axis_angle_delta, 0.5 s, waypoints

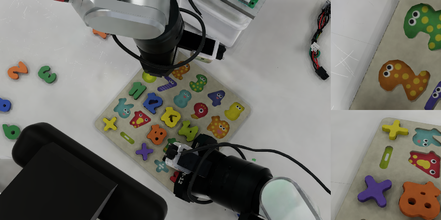R 201 -28 20, -11 82 -56, 99 13 0, 0. L 366 92 31, 3 -14 -99, -95 -32 2, 36. Camera 148 -45 826, 15 10 -98, 54 -84 0

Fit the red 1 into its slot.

right position: -0.1 -0.2 -0.3; rotation: -0.92 0.38 -0.09 0.6
left position: 0.0 0.1 -0.7; rotation: 0.68 -0.44 -0.58 0.5; gripper: 2.4
